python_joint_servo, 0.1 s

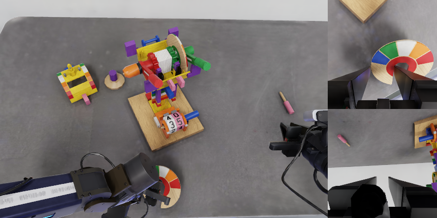R joints 0 38 44 -40 -6 1, 250 -285 223, 81 11 -58, -8 99 8, 21. L joints -63 82 45 -27 -9 139, 165 28 61, 29 -32 -90, -38 -90 20, 40. Camera 8 -2 700, 51 -2 -86, 0 -100 2
right.servo_j([-0.004, 0.665, 0.763, -0.697, -0.106, 0.012])
right.gripper.move(0.021)
left.servo_j([-1.102, 1.424, 0.780, -0.468, -0.150, 2.432])
left.gripper.move(0.040)

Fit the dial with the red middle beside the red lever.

right.servo_j([0.077, 0.708, 0.727, -0.621, -0.166, 0.061])
left.servo_j([-1.131, 1.348, 0.679, -0.333, -0.225, 2.494])
left.gripper.move(0.000)
